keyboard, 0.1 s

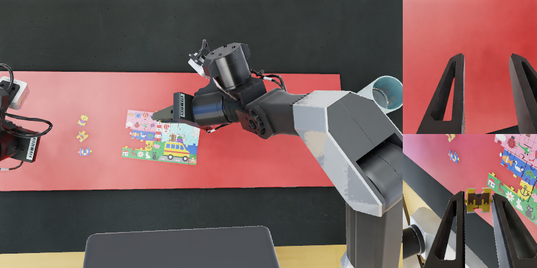R -10 758 180, -80 60 -2, 60 80 -1, 21. L -257 767 150, 11 93 35, 96 -1 -28, 31. Camera 852, 8 98 19, 100 -8 0

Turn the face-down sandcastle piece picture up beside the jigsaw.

R> a2 f8 s12 l6 x1 L> a3 f1 s1 k1 q1
